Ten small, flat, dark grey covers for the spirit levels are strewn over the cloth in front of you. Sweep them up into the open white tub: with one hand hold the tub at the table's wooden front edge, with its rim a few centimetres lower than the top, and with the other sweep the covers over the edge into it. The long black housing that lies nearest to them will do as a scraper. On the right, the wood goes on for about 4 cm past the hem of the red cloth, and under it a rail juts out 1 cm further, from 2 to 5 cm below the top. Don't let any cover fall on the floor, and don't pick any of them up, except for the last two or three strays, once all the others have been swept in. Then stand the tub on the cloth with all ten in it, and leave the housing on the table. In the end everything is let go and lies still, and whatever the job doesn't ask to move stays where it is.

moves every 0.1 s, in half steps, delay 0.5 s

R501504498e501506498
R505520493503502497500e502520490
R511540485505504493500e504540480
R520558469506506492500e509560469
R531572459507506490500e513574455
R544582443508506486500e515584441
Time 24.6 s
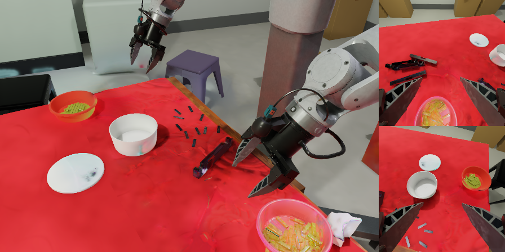C537 R453625492459584464432498573082e510520564 L522621358442580487476498597083e623523369

R557590429512504483500e519590425
R572590409512502481500e523592410
R585584393511498479500e526588398
R599574381512494477500e531578387
R606560376514492478500e532568379
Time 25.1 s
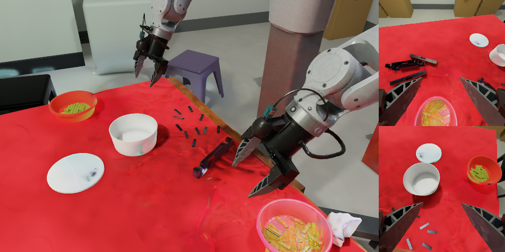C537 R458640487464590473435497576082e512532555 L522621358442580487476498597083e623523369

R613544368513490480500e536556376
R615528369512486481500e536542376
R615514375512484481500e538528381
R606500385512482483500e536516391
R594490397508482486500e532508405
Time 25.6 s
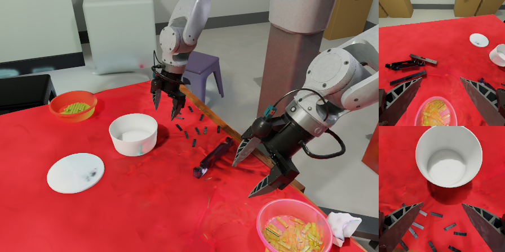C537 R476659468479597486433497574082e518550535 L522621358442580487476498597083e623523369

R576484415507484490500e527502422
R557486439505488493500e522498444
R534490460502494496500e512498466
R514496482e506498487
R503498497
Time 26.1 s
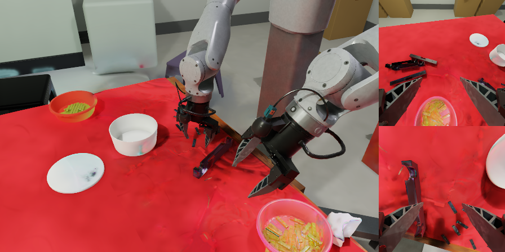C537 R505664439497600498423499563082e526558507 L522621358442580487476498597083e623523369

hold
hold
hold
hold
R500512500500500500495
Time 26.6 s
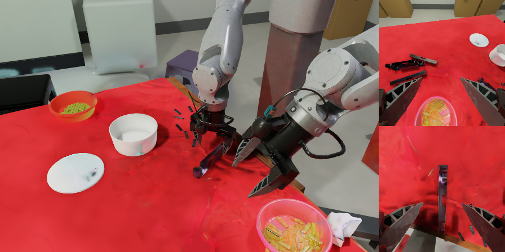C537 R513662431500600500419500559082e530558497 L522621358442580487476498597083e623523369

R500524500500500500495
R500528500500500500490
R499522497500500500490
R499520497502500501490
R500518496499500502490
R502516494499500502490e486492483
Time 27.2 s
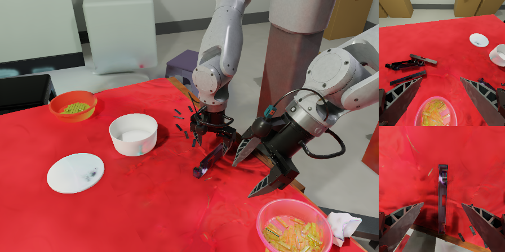C537 R513664431500600500419500559078e529558496 L522621358442580487476498597083e623523369

R501514498500500500490e484492482
R492512499501498503490
R494508498500500500490
R500502496500500500490
R499498497500500500490
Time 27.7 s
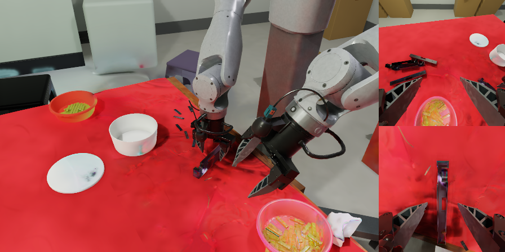C537 R513669431500600500420500560062e528557492 L522621358442580487476498597083e623523369

R500498496500500500490
R500500496500500500490
R499500497500500500490
R501498498500500500490
R501498498500500500490
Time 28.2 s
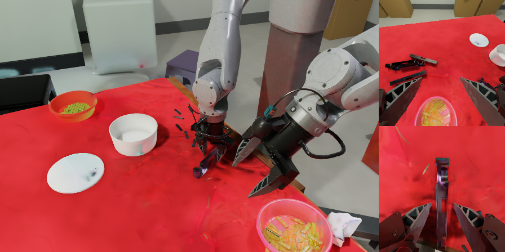C537 R513671431500600500420500560042e527556489 L522621358442580487476498597083e623523369

R502500501500500500490
R501502503500500500490
R501502503500500500490
R499500502500500500495
R499500502500500500495
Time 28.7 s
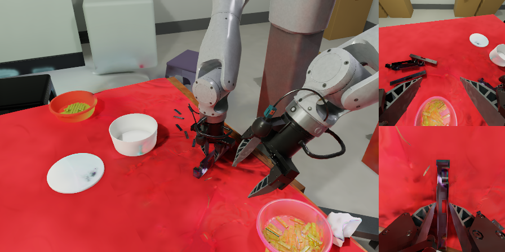C537 R512671431500600500420500560024e527556489 L522621358442580487476498597083e623523369

R499490502500500500495
R502478501500500500505
R501470498
R501470498
R498482499
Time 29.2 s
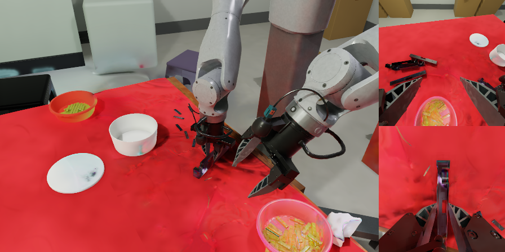C537 R512671431500600500420500560021e527556490 L522621358442580487476498597083e623523369

R501494498e491498507
Re490498502
R492498499
R493498497
R494498498
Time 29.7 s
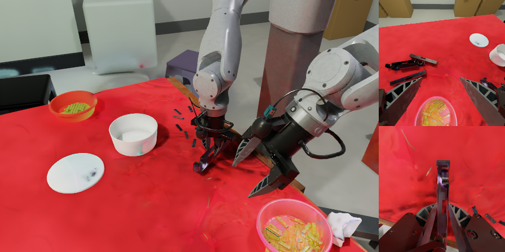C537 R513665431500600500420500560021e527557494 L522621358442580487476498597083e623523369

R499498497
hold
hold
R505506518498514499500e509506524
R511516566496542498500e531518570
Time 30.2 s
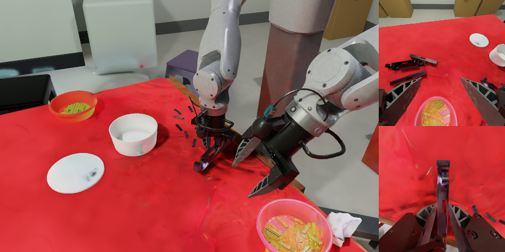C537 R513665431500600500420500560021e526557496 L522621358442580487476498597083e623523369

R510526624501562498500e550522611
R505524631505554498500e547514599
R504514576505526498500e525504552
R506504522501506498500
hold
hold
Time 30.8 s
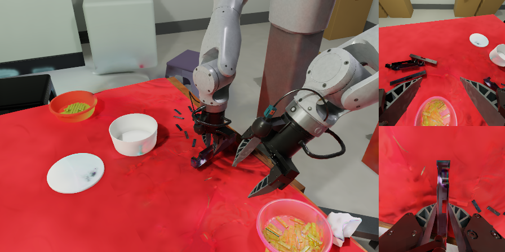C537 R513666437499600498433501574021e529559501 L522621358442580487476498597083e623523369

hold
hold
hold
hold
R498508504
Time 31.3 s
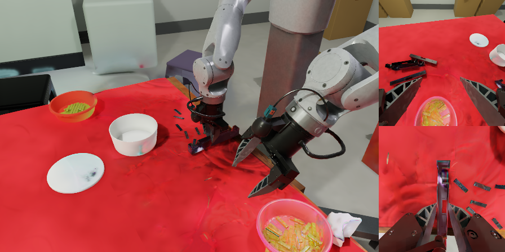C537 R513669450500600500447500585021e533560512 L522621358442580487476498597083e623523369

R494518508
R487516520
R483506523
R482504527
R483502530502502501500
R483502534
R483502534
R484502532
R484502532
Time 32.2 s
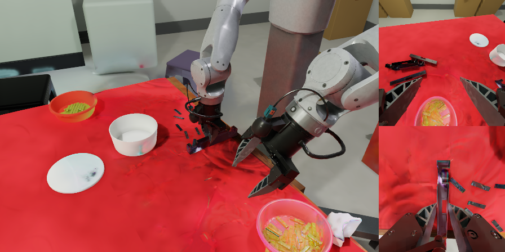C537 R512671453501600499447501585021e532560514 L522621358442580487476498597083e623523369

R487502529
R487502529502502501500
R487502529
R485502530e482492523
R484502532e480490522
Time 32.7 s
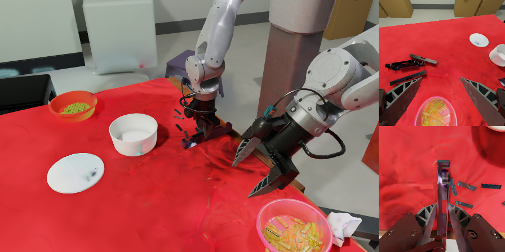C537 R507671460500600499448501585021e531559519 L522621358442580487476498597083e623523369

R481502535
R483502530502502501500
R486502529
R486502529
R485502530
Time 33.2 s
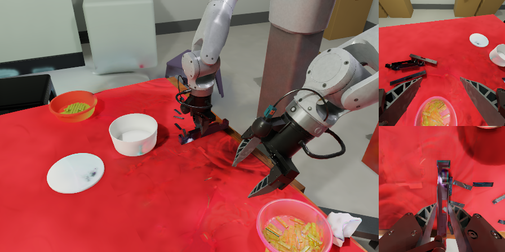C537 R505671465501600499449501586021e529558523 L522621358442580487476498597083e623523369

R487502529
R488502528
R489502526
R490502524502502501500
R494502519
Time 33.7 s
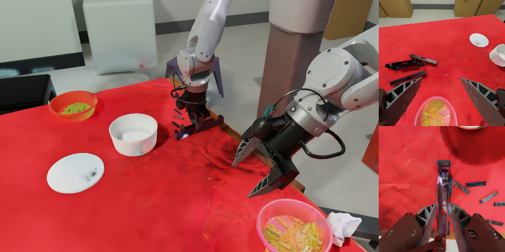C537 R501671471500600499450501586021e526557527 L522621358442580487476498597083e623523369

R499490508e491494511
R502480501e491492516
R501472494
R501470492
R505472493
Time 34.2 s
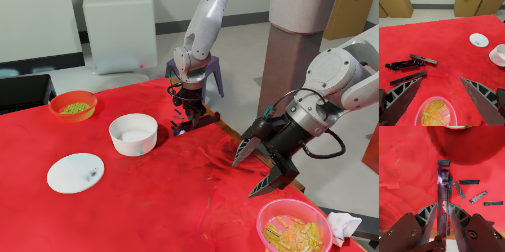C537 R498671476500600499450501587021e525555530 L522621358442580487476498597083e623523369

R503484499
R502496501
hold
hold
hold
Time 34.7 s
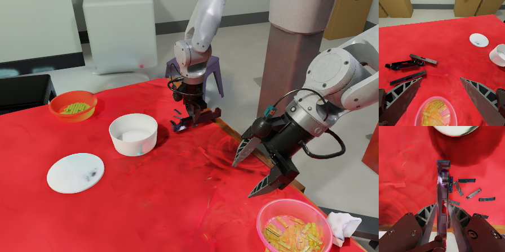C537 R499665475500600500451500587021e525554533 L522621358442580487476498597083e623523369

R491504516e495496507
R468516554e482486521
R437526606e468472539
R413524647e459462550
R406512662505502504500e458456552
R415500646505502504500e463458545
R441494603e475470528
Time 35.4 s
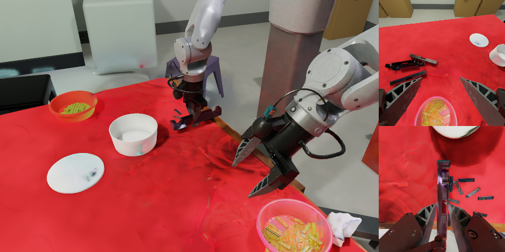C537 R498666478501600498451502587021e523552536 L522621358442580487476498597083e623523369

R471496548e489486510
R493500512
hold
hold
hold
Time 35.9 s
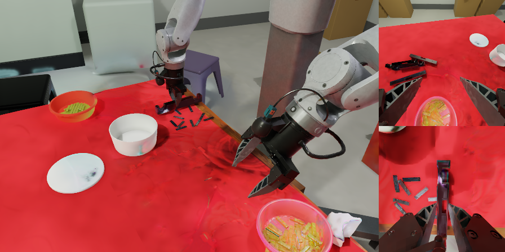C537 R480668510500600499451501587021e516545545 L522621358442580487476498597083e623523369

R501510494
R504522491
R507518490
R510510482
R510504476
R514504471
R519502465
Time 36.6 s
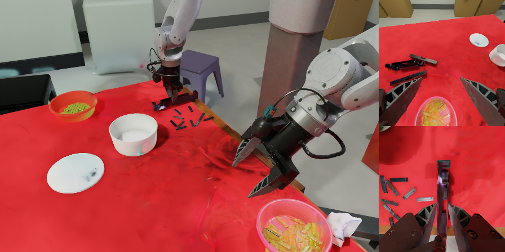C537 R479670511499600500451500587021e515544545 L522621358442580487476498597083e623523369

R524502458
R525502463
R523502466
R523502466
R522502470
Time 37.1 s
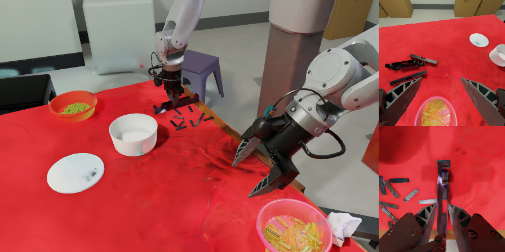C537 R480671508499600501451498587021e516546543 L522621358442580487476498597083e623523369

R523502473
R521502476
R520502478
R517502481
R513490490
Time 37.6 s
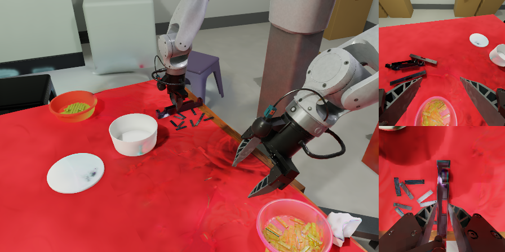C537 R484672500499600501451499587021e518548540 L522621358442580487476498597083e623523369

R508478497
R499472508
R495470511
R496472509e488480523
R498484506e488486512
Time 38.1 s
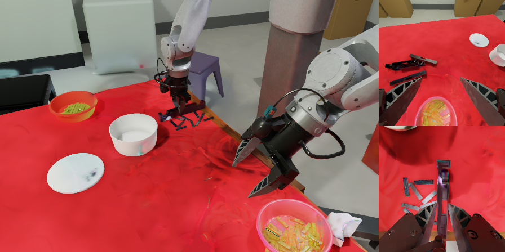C537 R487671496499600500451500587021e518549540 L522621358442580487476498597083e623523369

R495494507
hold
hold
hold
hold
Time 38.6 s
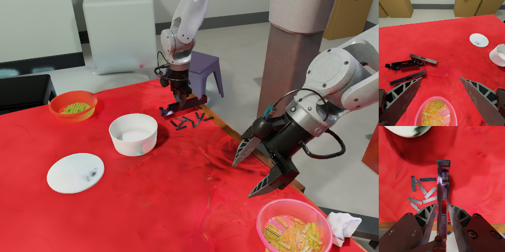C537 R487665497500600500451500587021e518546544 L522621358442580487476498597083e623523369

R497498488500514500500
R494500478500530500500
R497502466498536499500
R501504468499536497500
R499502467499534497500
R496502468498534499500
R498504469500536500500
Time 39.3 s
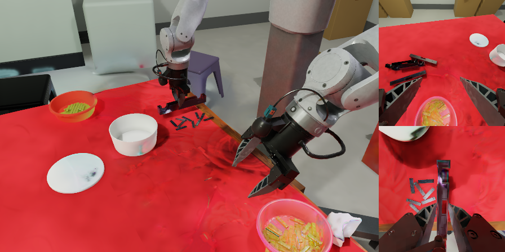C537 R485664497499600500457499590021e518546544 L522621358442580487476498597083e623523369

R500506470500536500500
R502506466498536499500
R501504468499536497500
R498506469499536497500
R495506465498536499500
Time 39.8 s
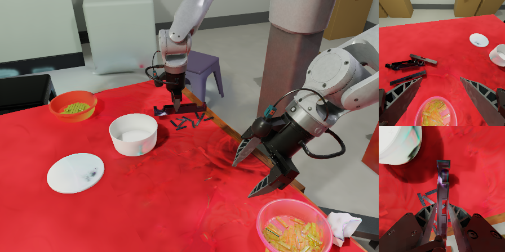C537 R483665489499600501491499600021e522551537 L522621358442580487476498597083e623523369

R495506465498536499500
R497506466498534499500
R497508466498534499500
R497508466498534499500
R499506478498522499500
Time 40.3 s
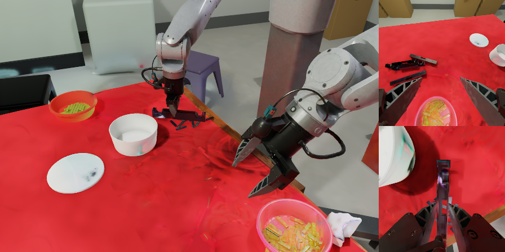C537 R482666482499600501523499597021e525555529 L522621358442580487476498597083e623523369

R501504478499520497500
R498506480501524498500
R497506477498522499500
R499506478498520499500
R500506480500522500500
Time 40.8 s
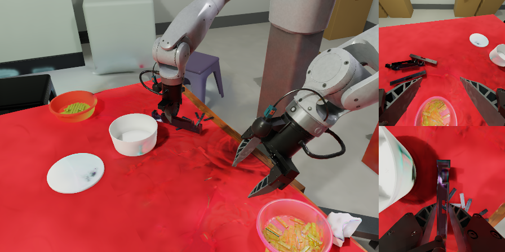C537 R481668475499600500548500588021e527558521 L522621358442580487476498597083e623523369

R499504478498520499500
R501504483498514499500
R501508492498508499500
R502512494
R503512499
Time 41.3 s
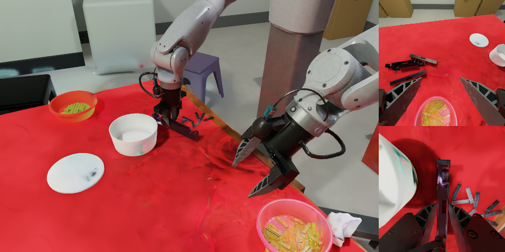C537 R480669472499600501564500576021e527559516 L522621358442580487476498597083e623523369

R503510499
R506506501
R507502503
R508502506
R508502508
